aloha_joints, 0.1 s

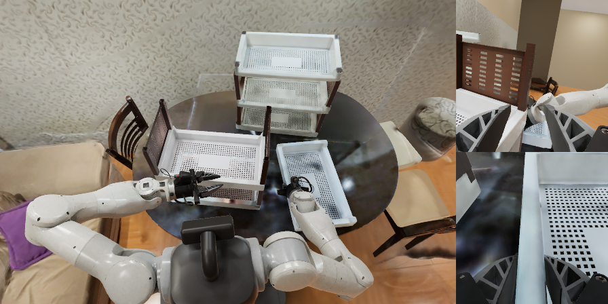R joints -105 -40 83 -99 55 25 -14, 440 -373 48, 74 -1 -67, -1 -100 0, 22. L joints 151 34 -124 -122 -93 -29 -27, 325 -31 371, 10 -99 -4, -98 -11 14, 37. Camera -152 -41 1256, 56 -4 -82, -10 -99 -2
[2.634, 0.601, -2.161, -2.136, -1.619, -0.506, -0.468, 0.46, -1.841, -0.694, 1.451, -1.723, 0.957, 0.431, -0.238, 0.28]

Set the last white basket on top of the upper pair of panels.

[2.638, 0.274, -2.020, -2.219, -1.497, -0.542, -0.468, 0.48, -1.841, -0.694, 1.451, -1.723, 0.957, 0.431, -0.238, 0.00]
